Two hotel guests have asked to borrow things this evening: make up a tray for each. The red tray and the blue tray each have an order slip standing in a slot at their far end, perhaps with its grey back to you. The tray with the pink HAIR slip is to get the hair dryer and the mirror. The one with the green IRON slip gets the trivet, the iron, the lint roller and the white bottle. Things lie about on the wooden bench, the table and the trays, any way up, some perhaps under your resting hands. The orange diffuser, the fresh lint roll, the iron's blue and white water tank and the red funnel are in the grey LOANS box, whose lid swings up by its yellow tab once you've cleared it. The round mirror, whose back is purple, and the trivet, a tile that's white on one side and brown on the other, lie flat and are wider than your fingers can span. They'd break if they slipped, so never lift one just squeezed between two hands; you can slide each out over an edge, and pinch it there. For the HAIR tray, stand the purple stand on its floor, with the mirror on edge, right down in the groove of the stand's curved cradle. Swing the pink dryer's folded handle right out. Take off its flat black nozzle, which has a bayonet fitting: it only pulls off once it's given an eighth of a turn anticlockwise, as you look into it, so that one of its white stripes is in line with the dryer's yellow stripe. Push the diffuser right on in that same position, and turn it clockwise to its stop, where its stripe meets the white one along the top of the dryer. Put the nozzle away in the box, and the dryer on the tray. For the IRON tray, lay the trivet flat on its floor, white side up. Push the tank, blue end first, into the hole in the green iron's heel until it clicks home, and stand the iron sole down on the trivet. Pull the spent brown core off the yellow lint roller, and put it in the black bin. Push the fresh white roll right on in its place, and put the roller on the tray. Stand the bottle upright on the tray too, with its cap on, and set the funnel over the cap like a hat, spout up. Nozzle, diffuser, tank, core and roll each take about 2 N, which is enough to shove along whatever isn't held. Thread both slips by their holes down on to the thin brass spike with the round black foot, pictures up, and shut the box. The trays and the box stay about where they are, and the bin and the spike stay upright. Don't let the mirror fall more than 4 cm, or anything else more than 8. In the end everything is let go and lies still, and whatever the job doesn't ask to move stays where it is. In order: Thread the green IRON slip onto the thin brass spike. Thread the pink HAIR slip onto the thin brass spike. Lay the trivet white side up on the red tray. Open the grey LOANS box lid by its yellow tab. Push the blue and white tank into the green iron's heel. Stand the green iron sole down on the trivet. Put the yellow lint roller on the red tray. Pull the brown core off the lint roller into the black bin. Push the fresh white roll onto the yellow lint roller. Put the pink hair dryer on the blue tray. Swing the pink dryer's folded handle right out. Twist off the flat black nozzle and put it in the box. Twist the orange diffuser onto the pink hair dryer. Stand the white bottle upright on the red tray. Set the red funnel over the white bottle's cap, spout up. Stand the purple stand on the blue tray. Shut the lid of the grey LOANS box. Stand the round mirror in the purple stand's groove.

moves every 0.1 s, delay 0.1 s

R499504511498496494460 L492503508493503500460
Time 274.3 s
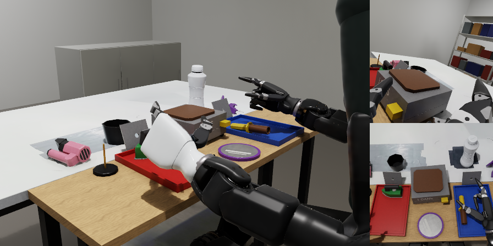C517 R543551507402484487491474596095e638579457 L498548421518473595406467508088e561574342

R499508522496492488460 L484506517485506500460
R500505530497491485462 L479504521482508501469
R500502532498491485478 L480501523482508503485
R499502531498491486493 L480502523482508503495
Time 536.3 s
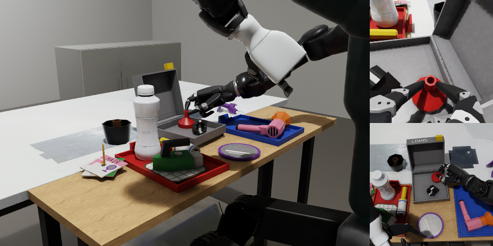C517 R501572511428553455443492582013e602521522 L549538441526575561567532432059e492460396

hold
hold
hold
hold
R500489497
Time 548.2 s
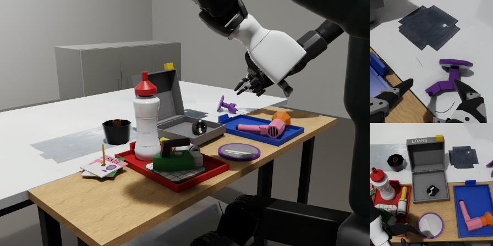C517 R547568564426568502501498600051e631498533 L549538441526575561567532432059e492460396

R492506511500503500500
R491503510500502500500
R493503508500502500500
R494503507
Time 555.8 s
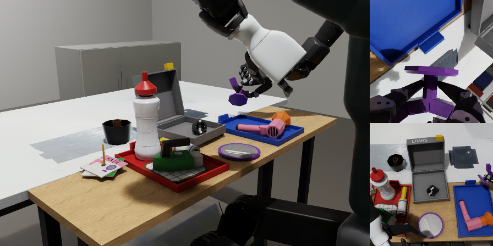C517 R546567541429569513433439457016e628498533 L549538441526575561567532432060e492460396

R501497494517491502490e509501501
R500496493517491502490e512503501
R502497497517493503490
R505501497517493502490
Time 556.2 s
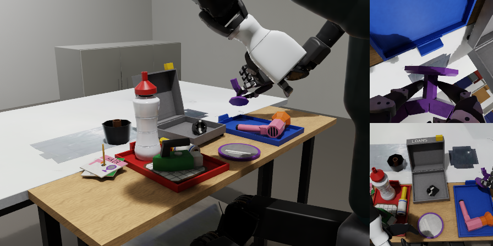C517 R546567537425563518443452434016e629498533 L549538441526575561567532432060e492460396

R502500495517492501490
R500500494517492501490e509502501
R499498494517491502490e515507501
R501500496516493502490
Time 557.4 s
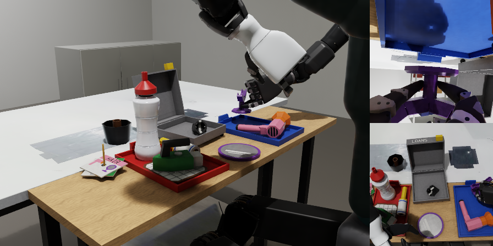C517 R547573530417548529468502405016e635503533 L549538441526575561567532432060e492460396

R504508500504499499490
R501504499504499500490
Re508508499
Re508507499
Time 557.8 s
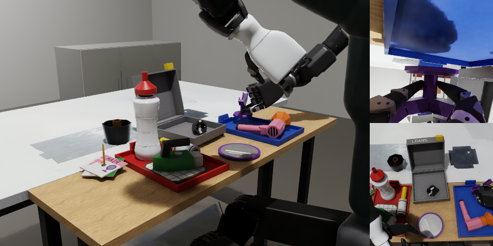C517 R548576530417547531469508405016e637506533 L549538441526575561567532432060e492460396

hold
R503501502
R501497502
R500497502
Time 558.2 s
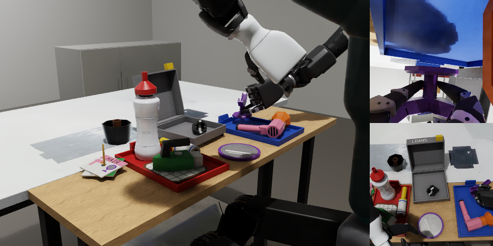C517 R547577529417547531469507405016e638508533 L549538441526575561567532432060e492460396

R500497502
R500498501
hold
hold
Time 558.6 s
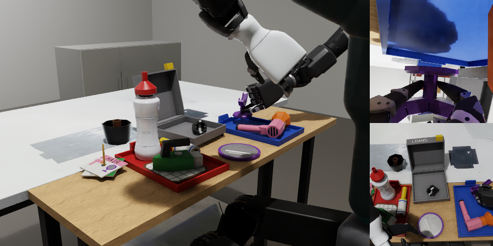C517 R548576530417547531469507405016e638508533 L549538441526575561567532432060e492460396

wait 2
R500503499
R500506498
R500508498499500500490
R500509498e508518497
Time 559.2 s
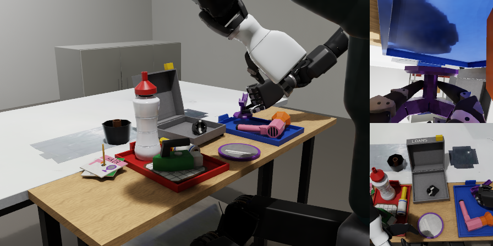C517 R548577530417547531469508405016e639508532 L549538441526575561567532432060e492460396

R499506498e510519496
R503511497497501499490
R506515497497500499490
R502511498
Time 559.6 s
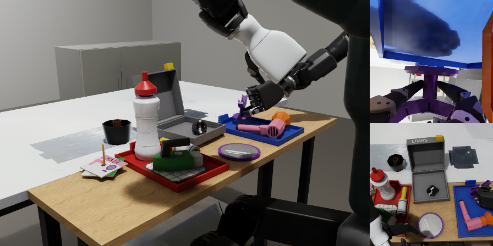C517 R548579529417547530469506405016e641513532 L549538441526575561567532432060e492460396

R500509498e506517496
R499508498e507519495
R502512499
R504515498
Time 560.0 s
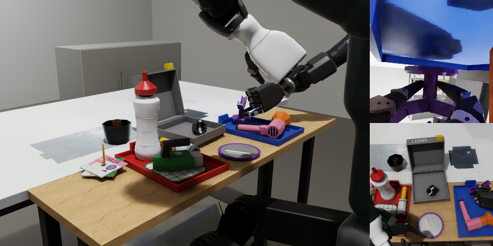C517 R547580530416545530469506405016e642517531 L549538441526575561567532432060e492460396

R500500500500500500490
R500500500
hold
R500502500
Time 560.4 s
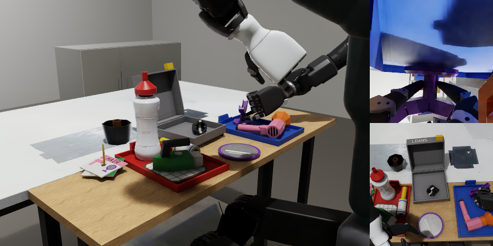C517 R548583529417547530469506405016e643519530 L549538441526575561567532432060e492460396

hold
R500501500500500500526
R500501500500500500526
R500501500500500500513
hold
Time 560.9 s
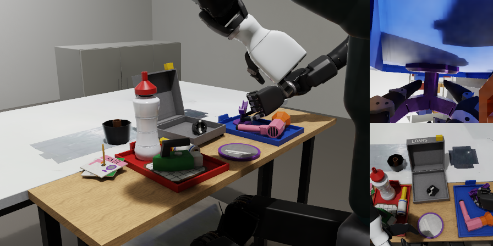C517 R548583529417547530469506405029e643519530 L549538441526575561567532432060e492460396

hold
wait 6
R505500500494497494500
R510500501489495488500
R512494507490495487500
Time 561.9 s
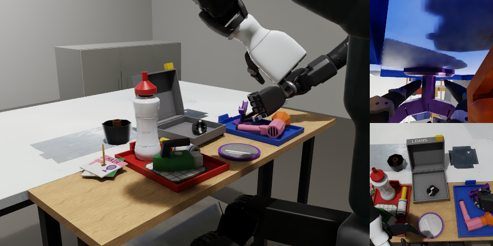C517 R550584528419553524473501404030e642518530 L549538441526575561567532432060e492460396

R512488509491495488500
R511479507493498491500
R508471505496501494500
R501464500500504499500
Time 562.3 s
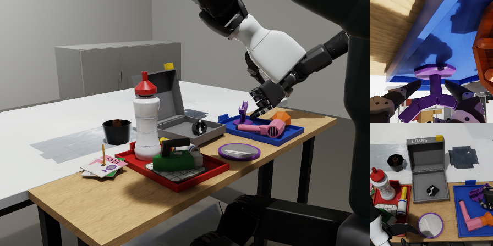C517 R556580529427568512477492403030e641511532 L549538441526575561567532432060e492460396

R495459497503506502500
R486455492505508504500
R477451491506509506500
R468451488506508508500
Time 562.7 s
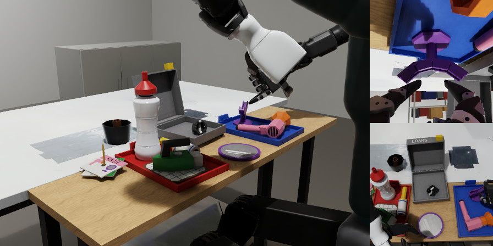C517 R552567527428566522467495406030e644503533 L549538441526575561567532432060e492460396

R463453487507509508500
R458457486506508507500
R453460483505506507500
R455468485504504506500
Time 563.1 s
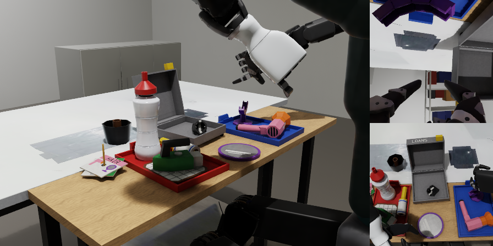C517 R539550526427556540452500412030e639499533 L549538441526575561567532432060e492460396

R459476484502503504500
R462480487502503503500e463490497
R475486490502501502500e475489497
R473486493502501503500
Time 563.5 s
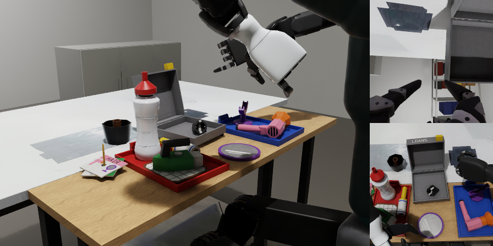C517 R524542522427550546447500415030e627497533 L549538441526575561567532432060e492460396

R468486496501504503500
R462485495501504503500
R473489491
R472492494501501502500
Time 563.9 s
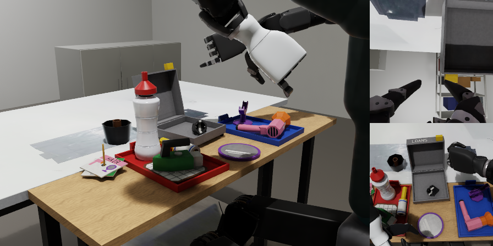C517 R514538522428547551443501418030e617496531 L549538441526575561567532432060e492460396

R469494499501503501500
R468494498500503501500e469495489
R472494495500501502500
R477496497
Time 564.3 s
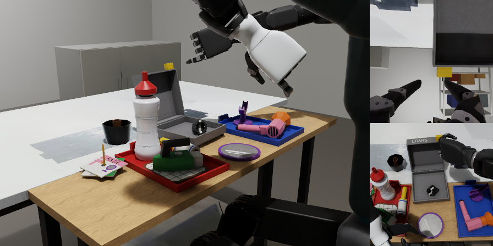C517 R503535524429545555439500421030e608496528 L549538441526575561567532432060e492460396

R482499499500500500500
R485501500
R488500499500501500500
R490501498
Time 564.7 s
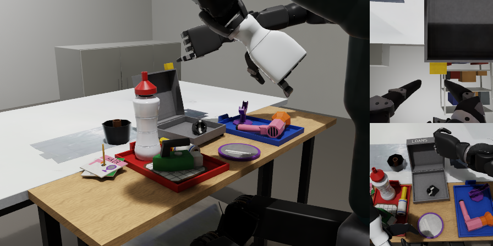C517 R497535525429543556438499422030e602496526 L549538441526575561567532432060e492460396

R491501498
R492501500
R492501499
R493501499
